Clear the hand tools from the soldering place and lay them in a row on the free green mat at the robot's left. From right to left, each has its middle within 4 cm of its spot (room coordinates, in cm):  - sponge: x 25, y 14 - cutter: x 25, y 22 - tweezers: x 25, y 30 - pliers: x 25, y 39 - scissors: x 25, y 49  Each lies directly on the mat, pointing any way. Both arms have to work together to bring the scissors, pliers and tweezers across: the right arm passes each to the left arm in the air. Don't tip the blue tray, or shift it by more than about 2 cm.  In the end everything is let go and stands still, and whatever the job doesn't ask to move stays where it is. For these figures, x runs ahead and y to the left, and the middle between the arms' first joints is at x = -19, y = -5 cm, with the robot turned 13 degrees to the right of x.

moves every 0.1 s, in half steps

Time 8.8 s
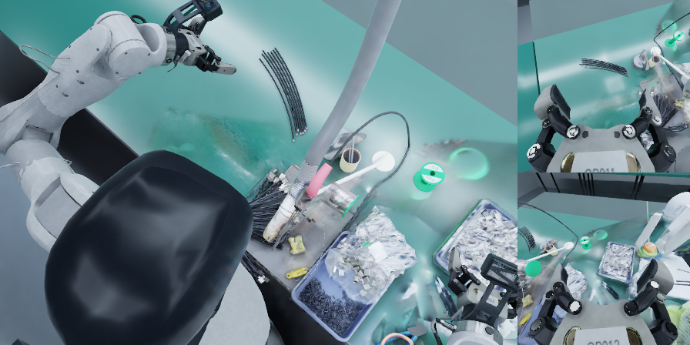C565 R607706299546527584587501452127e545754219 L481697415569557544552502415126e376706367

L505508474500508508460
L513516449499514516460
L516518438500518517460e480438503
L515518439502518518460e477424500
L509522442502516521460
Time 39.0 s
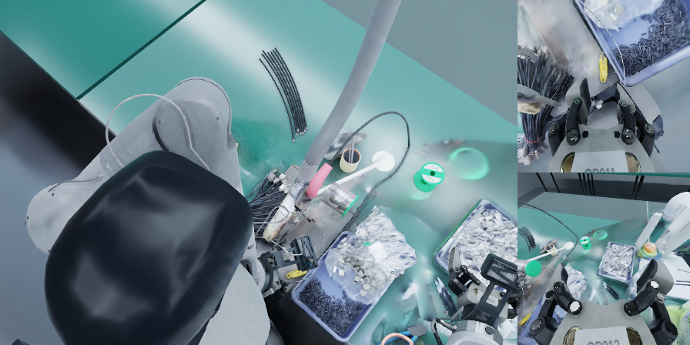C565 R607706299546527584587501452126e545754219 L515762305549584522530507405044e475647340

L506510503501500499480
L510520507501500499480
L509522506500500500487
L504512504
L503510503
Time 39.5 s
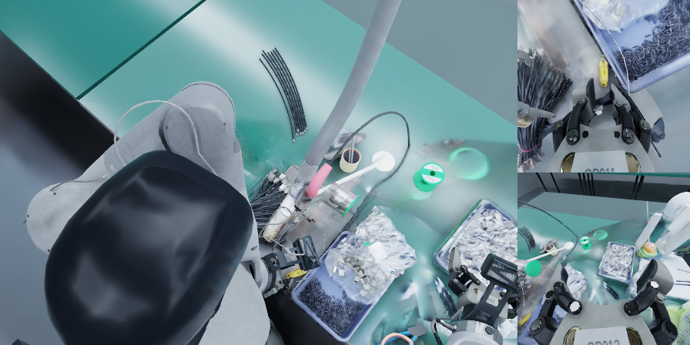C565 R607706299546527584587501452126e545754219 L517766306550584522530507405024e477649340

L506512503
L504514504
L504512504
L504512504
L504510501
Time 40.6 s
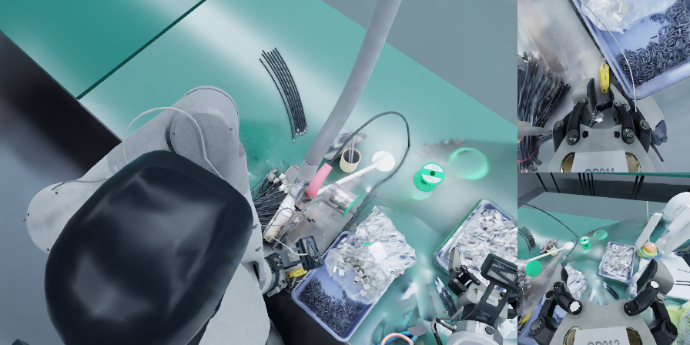C565 R607706299546527584587501452126e545754219 L518769307549584522530508405020e478652339

L499500499499500501488
L499500499499500501489
L499500499500500500491
L499500499500500500492
L500500497500500500495
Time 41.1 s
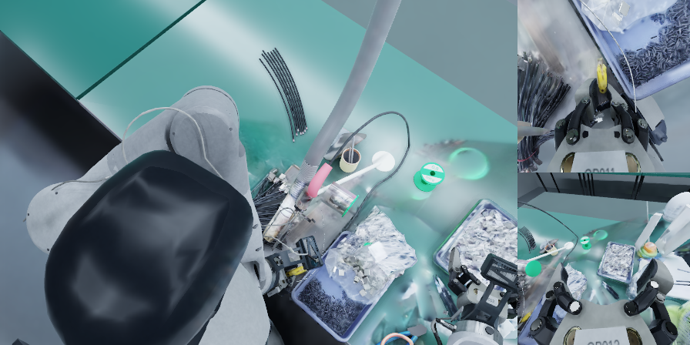C565 R607706299546527584587501452126e545754219 L519769307549584522530508405013e478652339

L499500499500500500495
L499500499500500500504
hold
hold
hold
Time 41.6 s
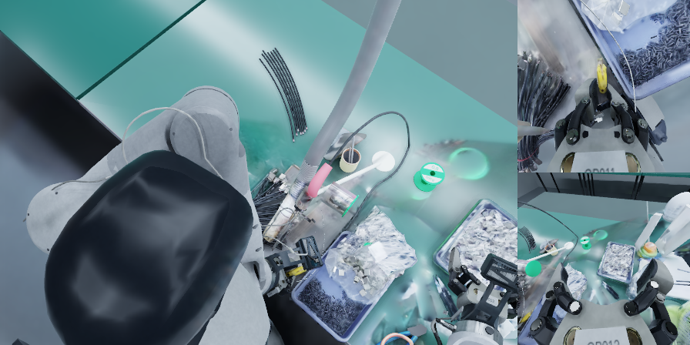C565 R607706299546527584587501452126e546754219 L518769307549584522530508405013e478651340

R500508500492498503460 L486474495499502504500
R500514497485494504460 L474448489499504507500
R503514497483492506460e539458449 L476430490500506506500
R504508499489496503460e529460439 L487454493
R504518496483496503460 L490452499500510508500e455440489
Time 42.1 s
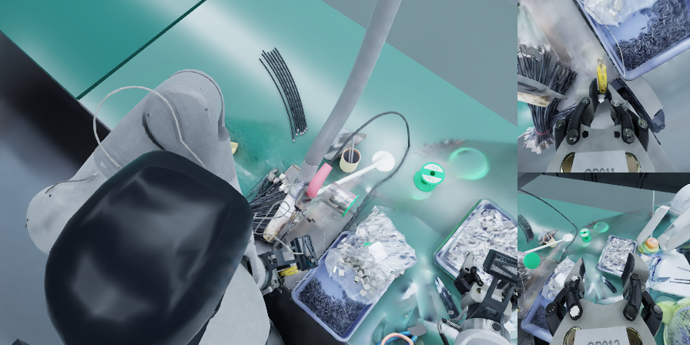C565 R607709299541538583590499456061e552747211 L512759305543588519525509404013e470642342

R499524499477492509462 L482440504497518520500e431422491
R503516497483494506478e532448456 L496438510500514511500
R503514497480494506491e533434446 L493442516499516513500
R504530493472492509500 L483438517495526520500e419448508
R506528494472492509500 L482436530493526518500e410454515
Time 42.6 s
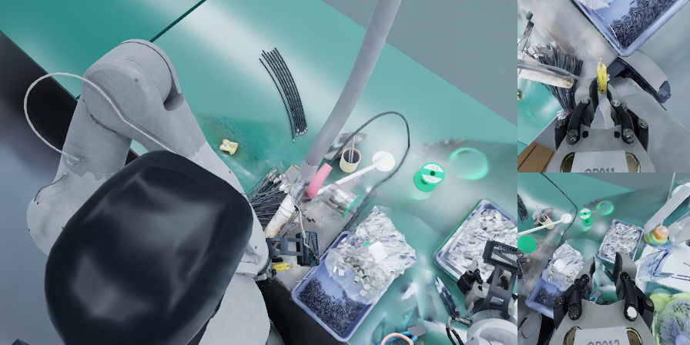C565 R607715298532557576593498463031e561733202 L506745306528596508502507400013e452628343

R504526496472490509500e536410463 L481444543495526514500
R504524496470490507500e536394457 L474458547492526511500
R510528490468492508500 L468466550489526509500
R504526493470490510500 L465472550487526510500
R506524494472490509500e527446518 L465474550487526510500
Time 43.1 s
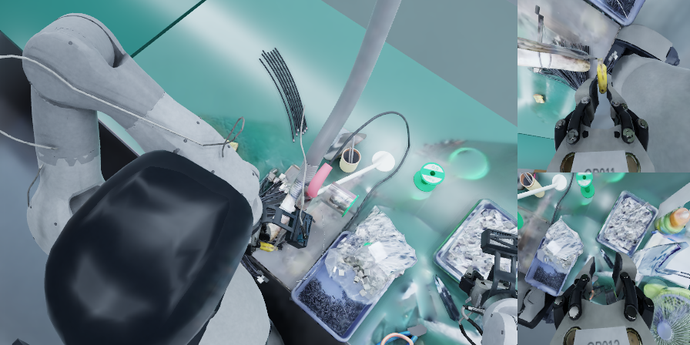C565 R607722297519578560596498473031e569714199 L497736317516598492474496404013e433625352

R504522499473488507500e524434510 L468480553490522507500e437524550
R507526493470488505500 L471484556492518506500e438530552
R508528491472486503500 L471490553492514503500
R508528491473484502500 L471496556492512500500
R508530489475482500500 L470502557493508499500
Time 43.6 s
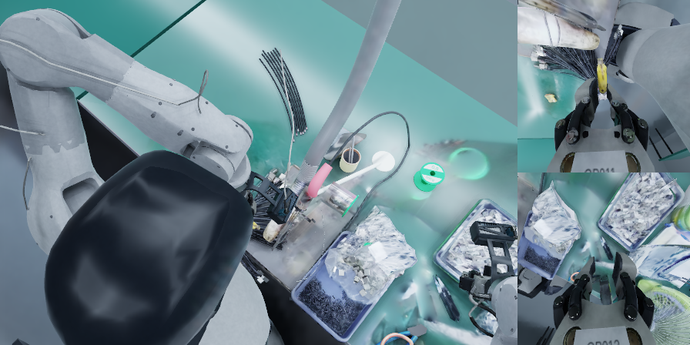C565 R607729296509590543599497486031e574700202 L489733329510598483458489410013e419631361

R507532490475480498500 L471506558496504496500
R507536493476480496500 L472512557
R506536494479478496500 L474514556497500494500e440546528
R504538493480476495500 L475516557498498493500e435552529
R506538491480476495500 L475520554497496492500
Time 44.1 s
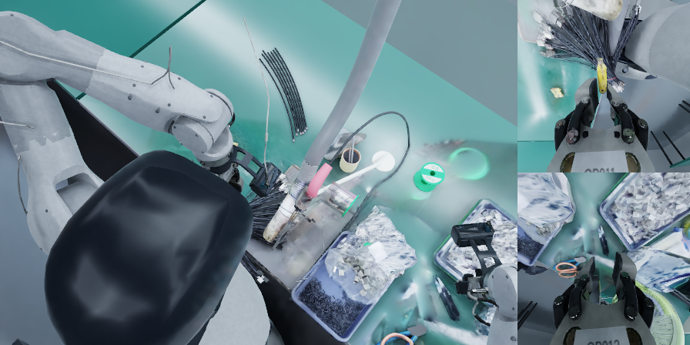C565 R608739295504597524599493510031e577691209 L481736345515597481454490412013e403642368

R504542493482478496500 L477522553498494490500
R504546493483480495500 L477524553498492490500
R503552494487484496500 L478524551500492489500
R499556496490488499500e503490511 L480524553500492489500
R499556496493492502500e502488510 L480524553498492490500
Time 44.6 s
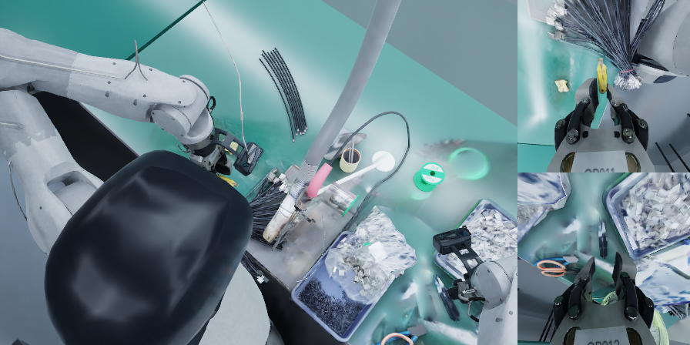C565 R608752294504599514596492525031e578690213 L476742358524595483458494410013e388655370

R503550494494494500500 L480524555500492489500
R503552497 L480524555500492489500e442576494
R499554499 L478522554500492489500e446578489
R499534496 L480522555500492489500
R499512496 L480524555500492489500
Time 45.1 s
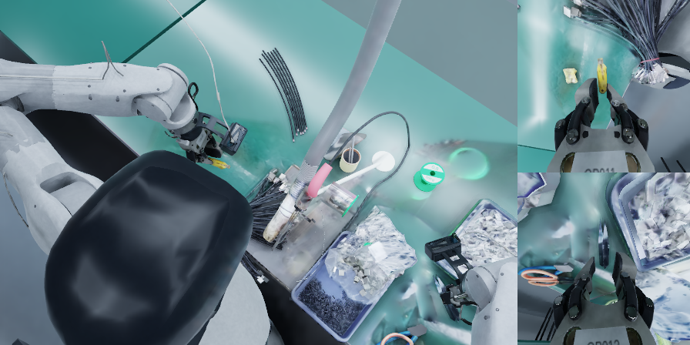C565 R609762293504599512596493528031e578691214 L470748372534593485462499408013e375672367

Re499484501 L480524555501492490500
Re500480503 L480524555500492489500
L480524555500492489500
L480524555500490489500
L478524554500492489500
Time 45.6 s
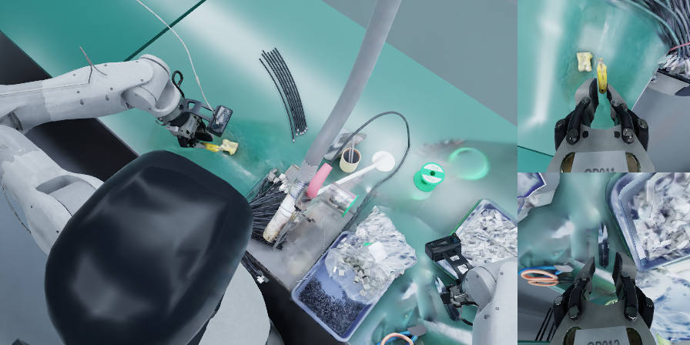C565 R609762293504599512596493528031e578688214 L465754386543589489467504406013e367685363

L477526555498492490500e488518486
L478526551500492492500e493504493
Re499482504 L478522546501494493500
Re499480504 L483516534500494494500
L490510521
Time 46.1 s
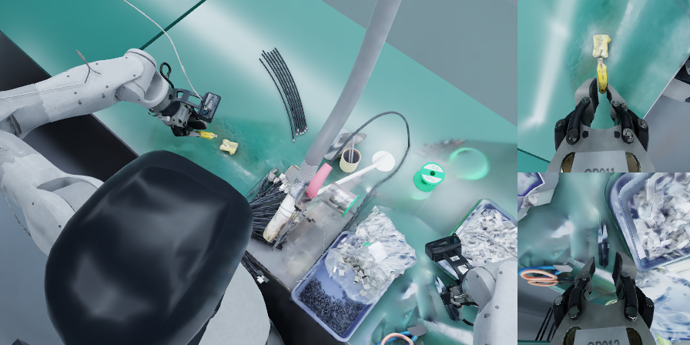C565 R609762293504599512596492528031e578686214 L461759397550586491471507404013e366688360

L492510517500498497500
L490510519
L490510519500496497500
L493508516
Re499482504 L495506514e501492501
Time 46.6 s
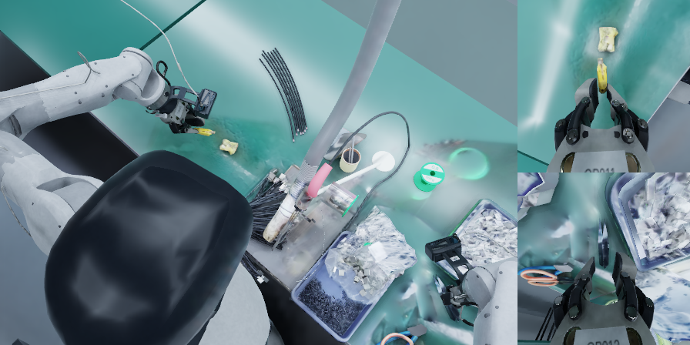C565 R609762293504599512596493527031e578686215 L459761400552585492473507404013e366688360

Re499482504 L493506513500498497500
L493506513
L494506511e501492501
L494506509
L496504507
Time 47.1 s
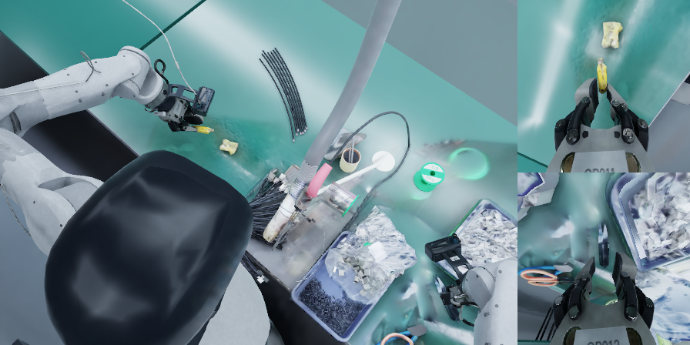C565 R609762293504599512596493528031e578684215 L458762402553584492473507404013e366687361

L497500506
L499500504
hold
hold
R500514503500502500500 L499512501
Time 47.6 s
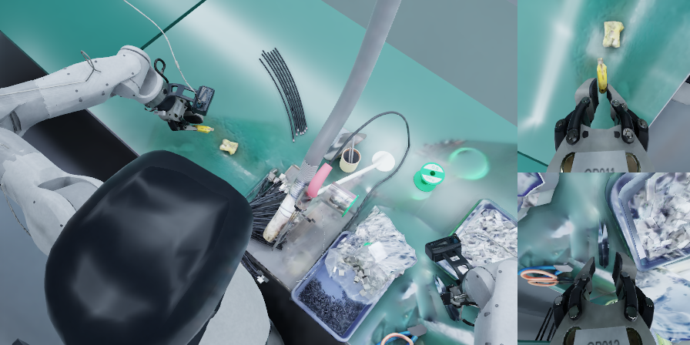C565 R609762293504599512596492527031e578684215 L458762403553584492474508404013e366686361

R501524501 L499520501
R500528497 L496522499
R501522499 L497516500
R501516499 L497516500
R503514497 L497516500
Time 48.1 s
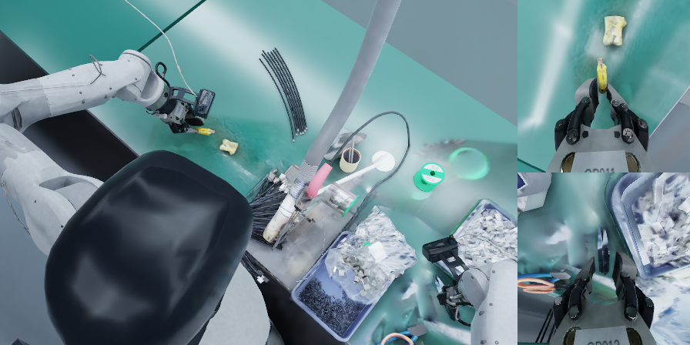C565 R609767294504599512596493527031e578685216 L458766403554584492474508404013e368684363

R503514497 L497516500
R500516497 L497514500
R500516497 L496514501
R500514497 L497514500
R501508499 L497510500
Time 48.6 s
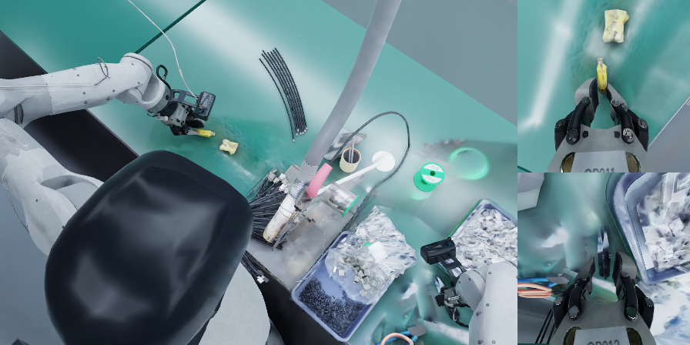C565 R609770294504599512596493527031e579686217 L459768403554584492474508404013e369682364

L496504499
hold
hold
hold
hold
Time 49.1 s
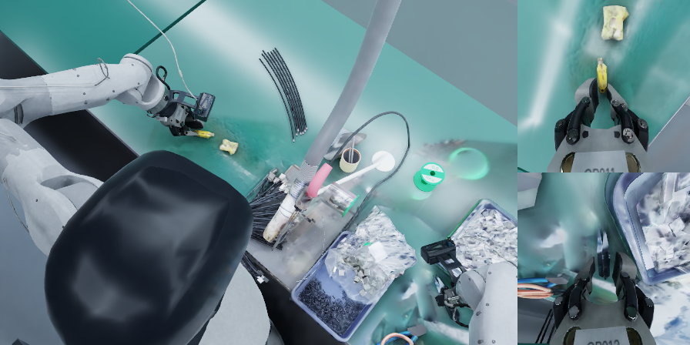C565 R609770293504599512596493527031e579686217 L458769403553584492474507404013e369682364

R500500500499502499494 L501500501501500499515
R500500500499502499494 L501500501501500499515
R499500499500500500488 L500500500500500500511
R499500499500500500488
R499500499500500500488
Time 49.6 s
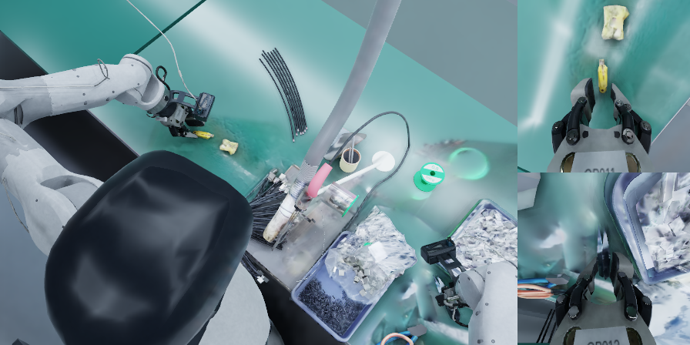C565 R609770293505599512596492526021e579686217 L458769403553584492474508404028e369682364

R500500500500500500488
R500500500500500500494
R500500500500500500494
R500500500500500500494
R500500500500500500504
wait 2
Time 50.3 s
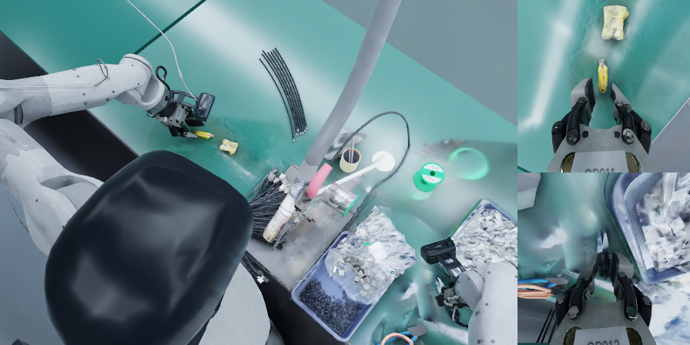C565 R609770293505599512596492526021e579685217 L458769403553584492474508404028e368683363

R499458501501504501500 L504454490499500499511
R497416503501508504500 L505408480499500499511
R496406516504518507500 L535386467500500489507
R490420519506526508500 L546396453498500487500
R492442514504524510500 L540422450497500489500
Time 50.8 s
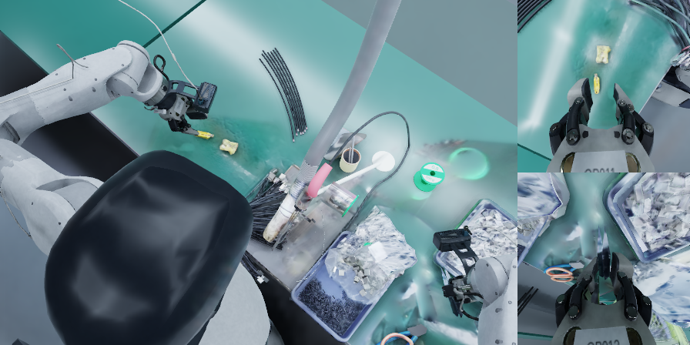C565 R606754294499599512599500512021e578681216 L463748395556582490474505403038e364692357

R493454513506522508500 L532440456497500492500e494490494
R494462511504520507500 L529448459496500493500e497486497
R497472509501512504500e496474504 L518468473
R497472509501514504500e494470506 L519468471499500496500
R496468507503518506500 L528458463
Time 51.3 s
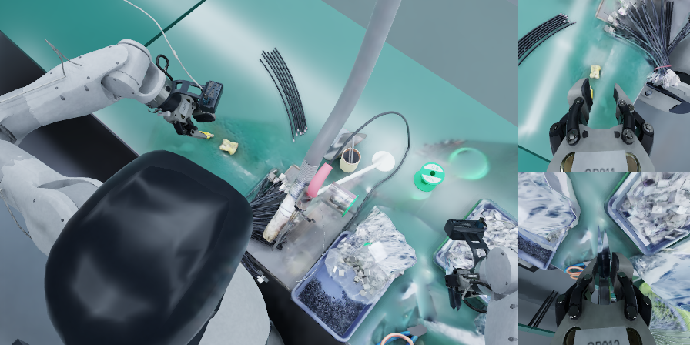C565 R604746297494599515600506496021e577677217 L469737386560579487475503403038e363690357

R494464509503520508500 L532448459498502493500
R496474507503512506500 L521466473
R496474510503512503500e493474504 L521468473501502496500
R490472510502518507500e493468504 L529460461501504496500
R493468510502520507500 L536450454504506496500
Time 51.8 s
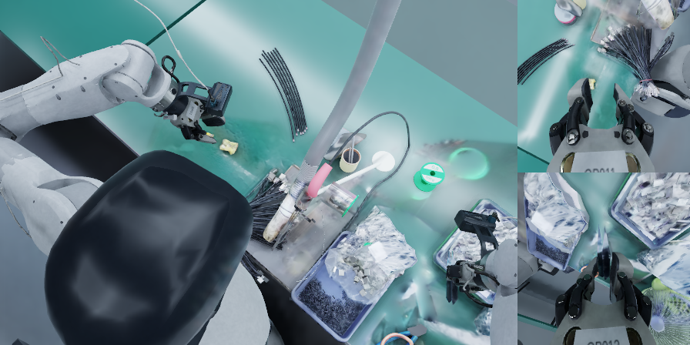C565 R601739299490598518597514481021e576672217 L477726377564576486474504404038e364688359

R497478506501514504500 L522468471503504497500
R490478510503516506500 L524470470506506497500
R482472516504522510500 L532462461507506496500
R486474514503518508500e492472503 L531464463507508496500
R483476517504520510500e490470504 L528468466507508496500
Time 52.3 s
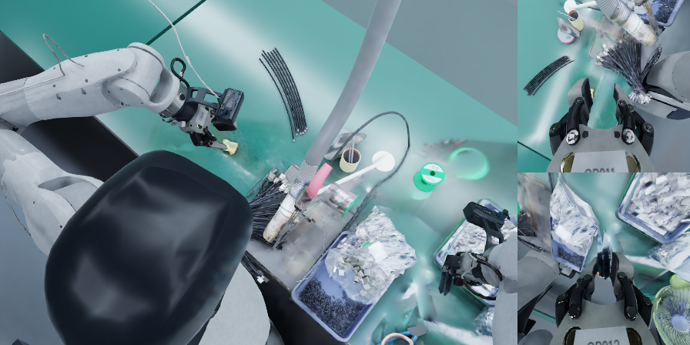C565 R598734302485596523591522465021e575669217 L484718368565574486469510405038e367683362

R480474520503530511500 L532466464508510497500
R473474522504532513500 L536464457511512497500
R471474524504530513500 L538464458513512496500
R469474526504528513500 L536466457513514496500
R471474527504528513500 L535466459514512497500
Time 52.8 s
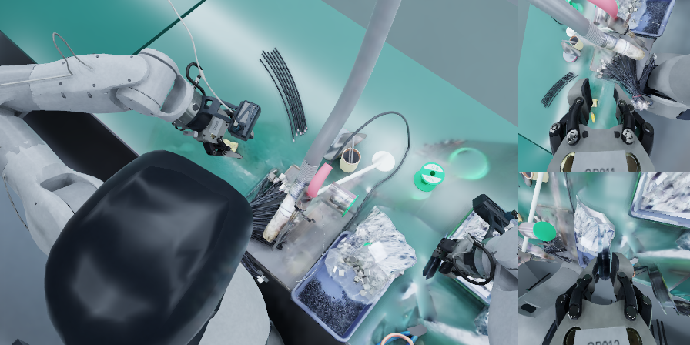C565 R590728307481593530574534442021e574667216 L493709358567573487460520410038e374672367

R471474524504530513500 L538468458514512497500
R471474524506530514500e493490490 L540468458515512496500e541460521
R469474526506530514500e494492489 L543472461517510497500e548462522
R473476522503530511500 L546476458514510497500
R469474523504530513500 L549478461514508497500
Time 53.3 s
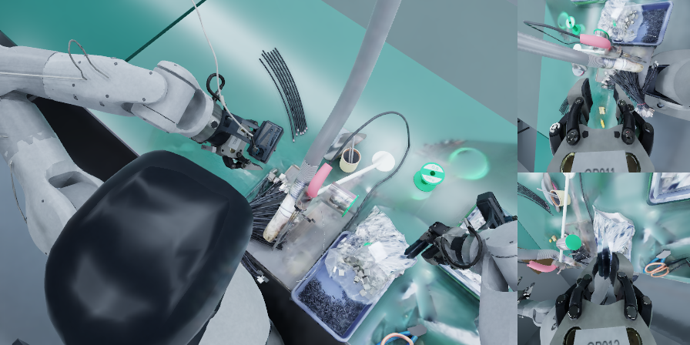C565 R583722313479590539549544425021e573666214 L504701348568573491453533418038e386660371

R469472526506530514500 L549480467514506497500
R469474526506530514500 L552482467514504497500
R471476524504530513500 L553484468514502497500
R469476523504528513500 L555488470516500498500
R468476524504528513500 L558490472514498497500
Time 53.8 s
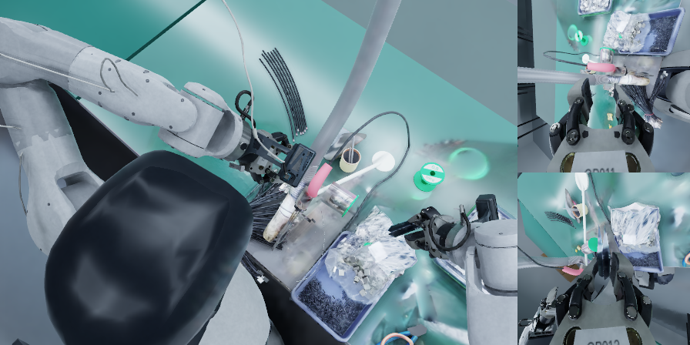C565 R576717319481585548522552417021e573669212 L516698341569572498453543423038e401647372

R469476523504530513500e489476494 L559492474514498497500e582468499
R471476522504530513500e483462495 L560494475514496497500e583474497
R475476520503530511500 L560500475511494497500
R473478522503528511500 L561502478513494498500
R472480520504526510500 L556502482513494498500
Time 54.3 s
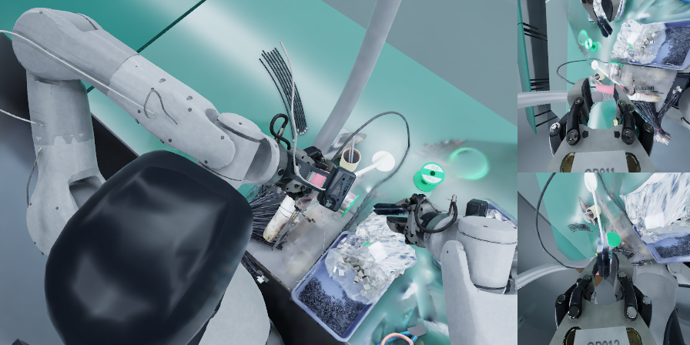C565 R567710326484580557488556418021e570662211 L533697335571569512459555427038e423638368

R478482517503522508500e472450500 L549500484511494497500
R483486512502518507500e469446503 L539500488508496497500
R497492506500510500500 L521498493e528502497
R496494504500508500500 L517498497503498500500e523504500
R492492509501510504500 L520500494501496499500
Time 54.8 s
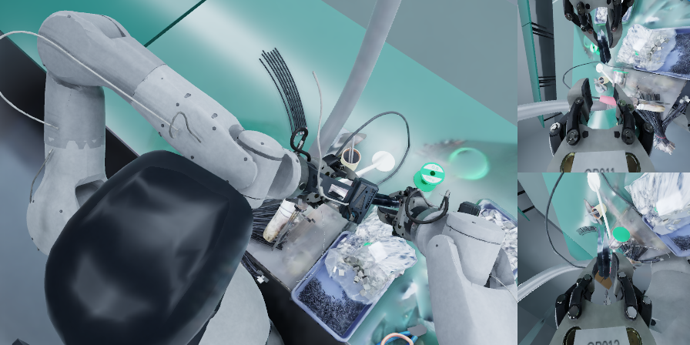C565 R563708329487579560474556421021e565654212 L541697332572567518462559429038e433636365

R490490507503508503500e479470505 L520500494504496499500
R494492506501508501500e477468503 L515502496
R497494503500508500500 L514500497
R496496504500506500500 L513498498501498499500
R493494504500504503500 L513500498
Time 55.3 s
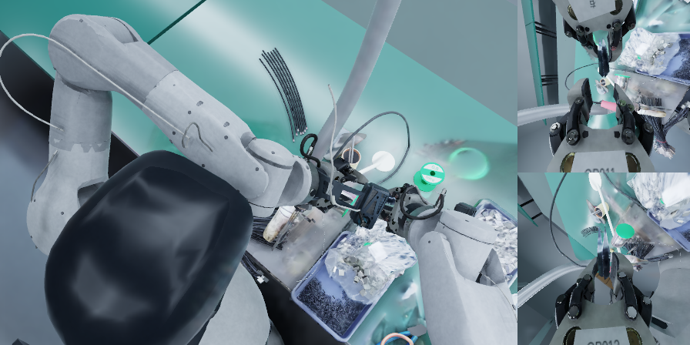C565 R561706330489578562468556424021e562649212 L545697331572567520463561430038e438635363

R496494504500506503500 L511502497503498500500
R499494504 L508500500
R499496501e487486502 L504500501
Re490488502
hold
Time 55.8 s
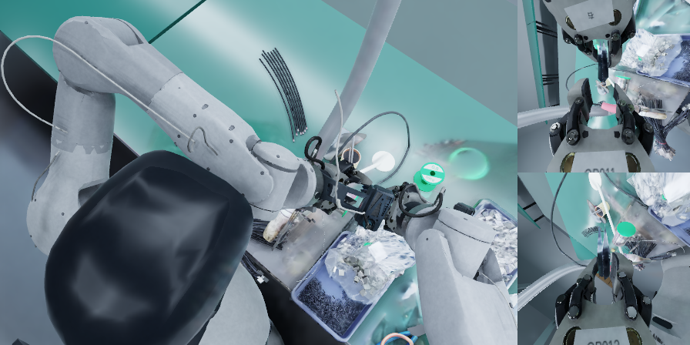C565 R560706330490578562465555424021e560647213 L546697331572566521464562430038e440635362

hold
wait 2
L509510506
L516518507501498501500
L516522507
L510512504
